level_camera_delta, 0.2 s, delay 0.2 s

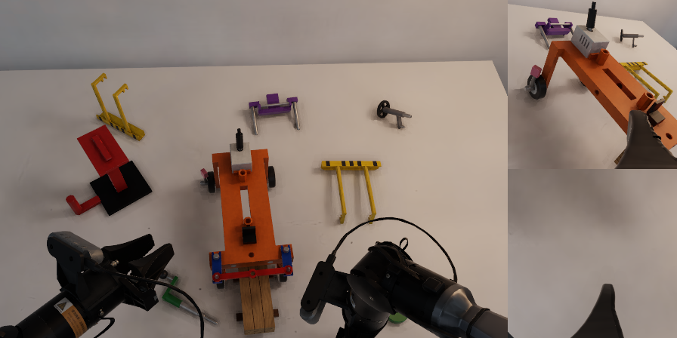R 167 737 179, 10 100 -2, 46 -2 89, 60. L -138 607 254, 61 29 74, 78 -37 -50, 35. Camera 813, 0 84 54, 100 0 0

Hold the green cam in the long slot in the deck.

R516507504504462490505 L500500500500500500500
